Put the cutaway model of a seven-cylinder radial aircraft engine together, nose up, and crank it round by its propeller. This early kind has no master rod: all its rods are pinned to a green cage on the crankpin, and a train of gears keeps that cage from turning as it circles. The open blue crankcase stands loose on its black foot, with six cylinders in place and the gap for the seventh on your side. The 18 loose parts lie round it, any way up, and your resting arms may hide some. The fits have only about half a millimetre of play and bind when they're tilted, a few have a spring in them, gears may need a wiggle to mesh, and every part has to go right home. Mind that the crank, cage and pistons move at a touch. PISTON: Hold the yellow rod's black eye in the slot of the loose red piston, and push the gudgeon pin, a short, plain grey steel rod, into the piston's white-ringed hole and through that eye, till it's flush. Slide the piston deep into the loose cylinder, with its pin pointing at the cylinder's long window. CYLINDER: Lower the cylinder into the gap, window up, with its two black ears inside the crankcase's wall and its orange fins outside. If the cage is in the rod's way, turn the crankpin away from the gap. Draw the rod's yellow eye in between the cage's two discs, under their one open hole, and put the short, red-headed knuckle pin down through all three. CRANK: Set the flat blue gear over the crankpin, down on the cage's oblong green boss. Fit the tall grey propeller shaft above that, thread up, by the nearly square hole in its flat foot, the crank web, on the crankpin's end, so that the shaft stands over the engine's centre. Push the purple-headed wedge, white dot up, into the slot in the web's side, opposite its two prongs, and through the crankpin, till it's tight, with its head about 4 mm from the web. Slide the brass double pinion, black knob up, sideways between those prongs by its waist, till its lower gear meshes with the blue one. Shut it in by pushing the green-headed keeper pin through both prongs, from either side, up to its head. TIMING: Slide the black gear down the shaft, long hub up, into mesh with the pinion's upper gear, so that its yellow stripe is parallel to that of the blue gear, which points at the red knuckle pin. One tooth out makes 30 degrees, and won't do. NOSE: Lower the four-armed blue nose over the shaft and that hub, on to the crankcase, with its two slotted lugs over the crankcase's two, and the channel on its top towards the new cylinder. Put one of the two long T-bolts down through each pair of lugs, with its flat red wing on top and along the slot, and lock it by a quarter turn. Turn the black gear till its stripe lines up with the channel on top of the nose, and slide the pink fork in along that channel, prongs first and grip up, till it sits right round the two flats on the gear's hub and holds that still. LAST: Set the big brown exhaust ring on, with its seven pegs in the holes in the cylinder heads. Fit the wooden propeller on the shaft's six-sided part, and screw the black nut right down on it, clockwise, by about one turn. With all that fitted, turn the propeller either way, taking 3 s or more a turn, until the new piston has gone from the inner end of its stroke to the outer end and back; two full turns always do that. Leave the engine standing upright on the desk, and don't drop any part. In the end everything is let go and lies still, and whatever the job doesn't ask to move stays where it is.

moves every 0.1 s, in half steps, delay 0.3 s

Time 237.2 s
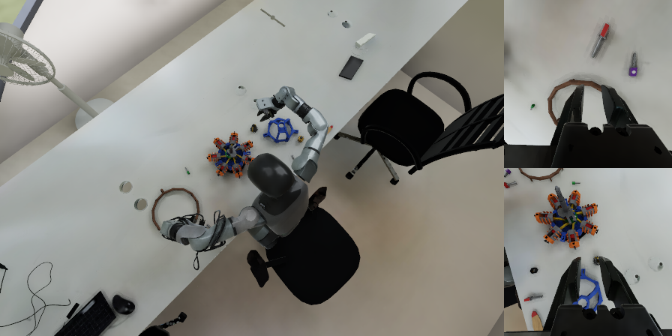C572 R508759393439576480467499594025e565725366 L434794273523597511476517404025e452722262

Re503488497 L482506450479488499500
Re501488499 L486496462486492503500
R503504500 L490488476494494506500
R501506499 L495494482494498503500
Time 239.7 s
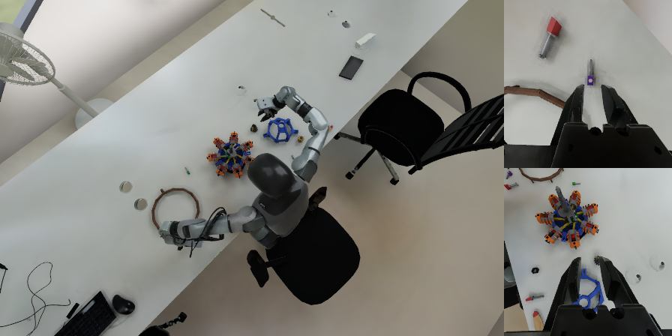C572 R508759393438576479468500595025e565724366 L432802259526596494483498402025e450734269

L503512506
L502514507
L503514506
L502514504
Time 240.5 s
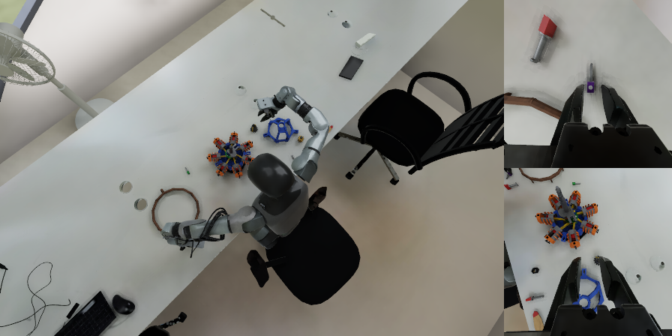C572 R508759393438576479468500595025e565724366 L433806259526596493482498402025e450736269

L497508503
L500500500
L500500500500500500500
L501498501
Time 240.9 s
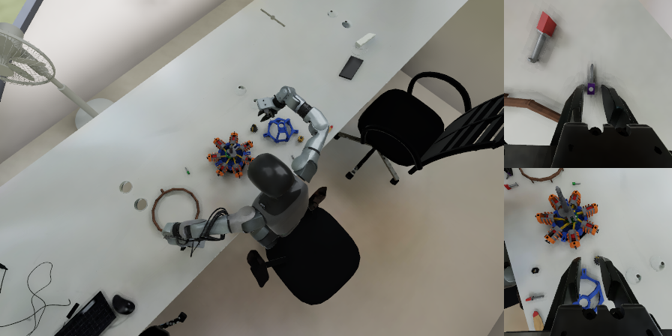C572 R508759393438576479468500595025e565724366 L433807259527596495485499401025e451738269

hold
L501498501501500499484
L501494501500500500484
L500494500500498500482
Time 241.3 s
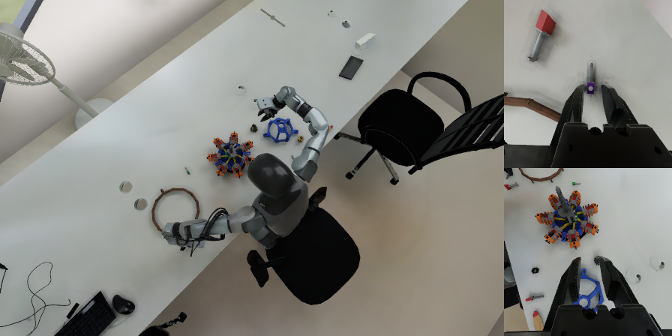C572 R508759393438576479468500595025e565724366 L433807259526596494484498401025e451737269

L501496501500498500490
L500500506503500500492
L500500506503500500492
L500500503503500500492
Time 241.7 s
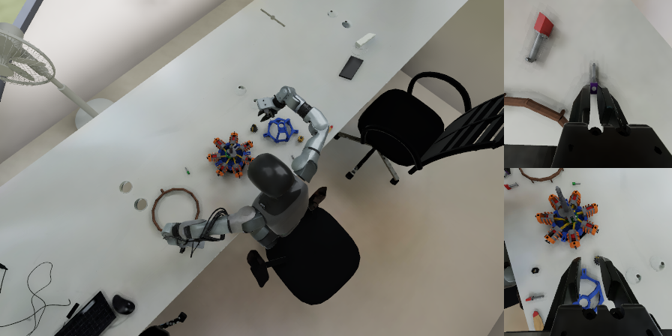C572 R508759393438576479468500595025e565724366 L433806258526596493484497401009e451737269

hold
hold
hold
hold
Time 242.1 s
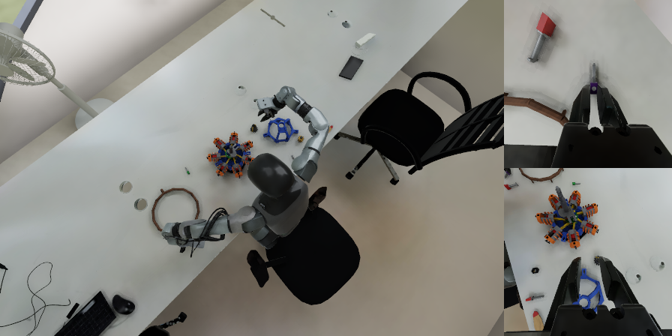C572 R508759393438576479468500595025e565724366 L433806259526596494484498401009e451737269

R483508483497502509500 L500474503
R467516468493502519500 L502450504
R451522450491502527500 L509440514500494497492
R444520446491502533500 L519448526500492494492
R432522432490502537500 L522454540500488494492
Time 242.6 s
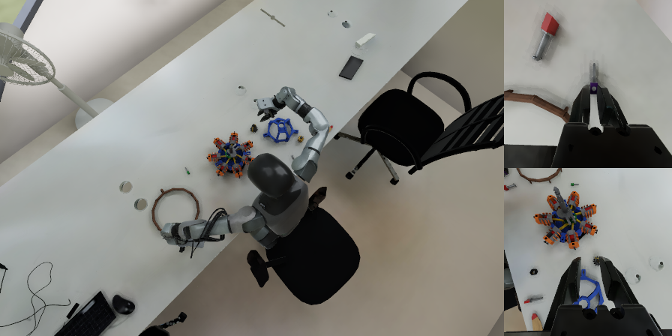C572 R507761392435573479469500595025e566725365 L432802259524597495485499401009e451733267

R425524425488502541500 L522454546503486494492
R420526421488502544500 L524458553503486494492
R420526421487502546500 L522458552503486494492
R432520432490502540500 L527460562503484494492
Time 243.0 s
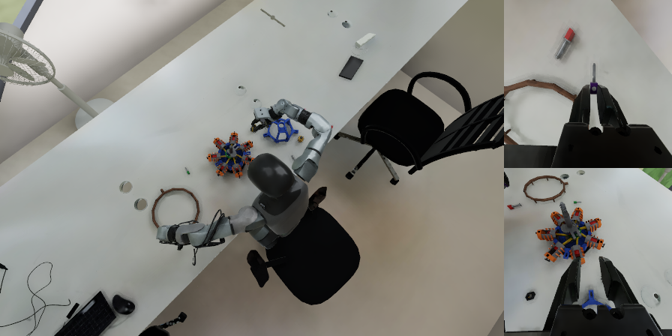C572 R497767382422559478472500596025e569731364 L434792264525597496491498400009e452724263

R445518442494502533500e487572482 L530462567501480493492e519488463
R454520450496502527506e485570478 L536464581503476491492e518496464
R455520452495502526506 L535460600506476494492
R471508472499502518500 L530458620507478498492
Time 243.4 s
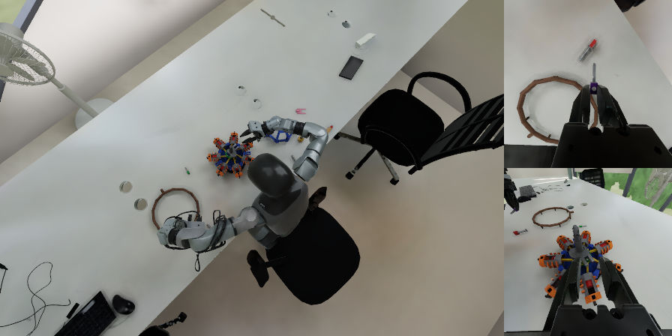C572 R485771370410537476475502597025e567742362 L437785273526597499501499400009e454719258

R490508488500502508500 L534466615504474496492
R501506493 L537476615503472494492
R501504490 L540480621503470494492
R500504489 L544486631504466496492
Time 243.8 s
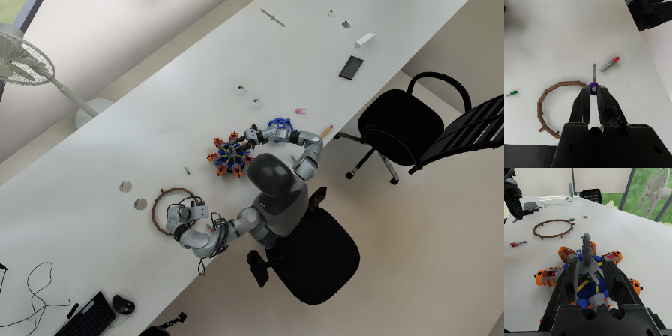C572 R479773365406526478477500597031e565750359 L442780288527596504517500401009e456718256

R500504489 L546490638506464494492
R500502492 L549498646506460494492
R500500494 L550500653506458494492e486508605
R500500494 L549504652506458494492e494520608
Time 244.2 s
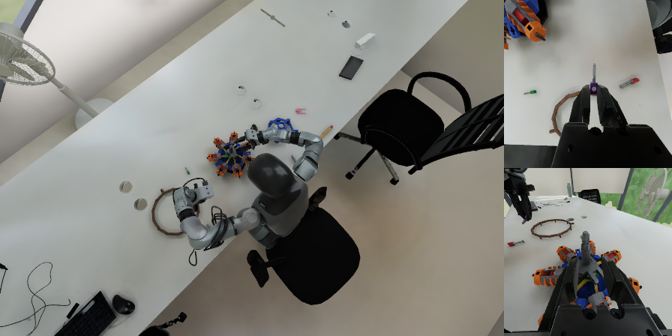C572 R479774365406526478477500597031e565750359 L448778309528596509535499406009e453716266

L545500653510458496492
L537492638511462497492
L531494615508466494492
L525494596508472494492
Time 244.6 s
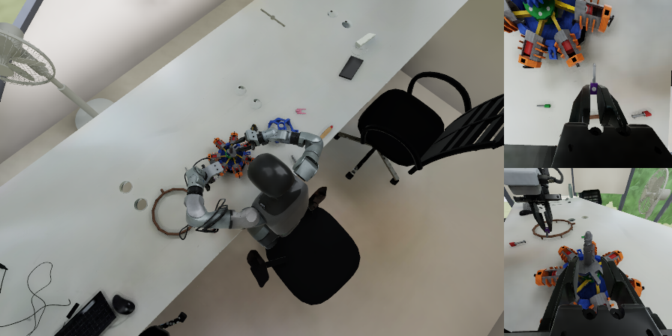C572 R479774364406526477476501597031e565751359 L457781333527595515554498416009e452717283

L525494587508476494492
L517492558507484496492
L512488534506492497492
L506486517506498497492
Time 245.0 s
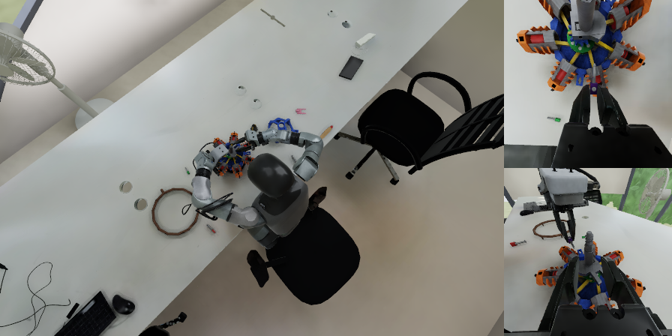C572 R479774364406526477476501597031e565751359 L461783349525594521568498426009e455720297

L512488514
L512488514506502497492
L513488512
L510490510
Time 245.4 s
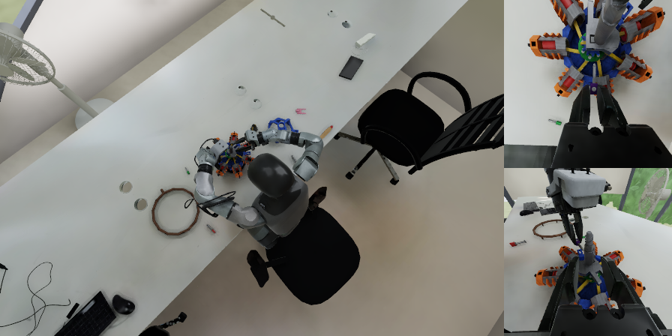C572 R479774364406526477476501597031e565751359 L461783352524594523571499430009e456721300

L506494506
L504496504
L503496503
hold
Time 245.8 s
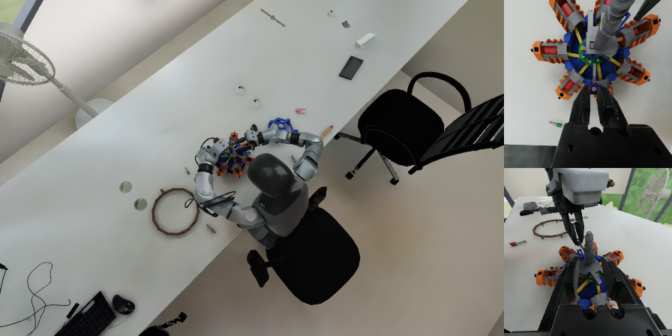C572 R479774364406526477476501597031e565751359 L463782353526593524571499429009e456721300

hold
hold
hold
R494500500
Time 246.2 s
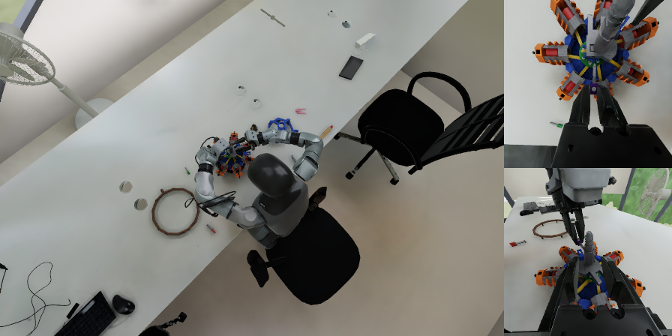C572 R479774364406525477476501597031e565751359 L463782353526593525570499429009e456721300

R489502497
R486504498
R487504502
R487504502
R487502502
R490502502
R490502502
